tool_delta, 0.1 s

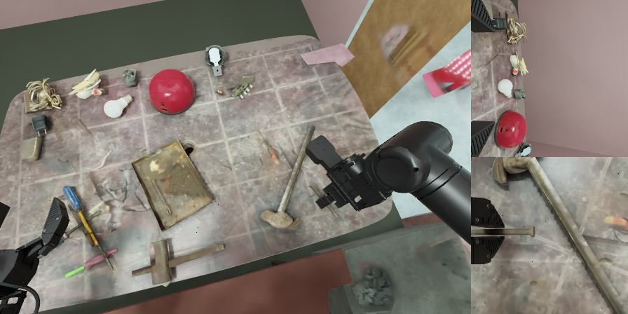R 250 717 132, 0 100 -1, 82 0 57, 12. L -423 529 107, -8 26 96, 100 -2 8, 108. Camera 774, 0 94 34, 100 0 0

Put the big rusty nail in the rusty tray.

R504502473500502500488
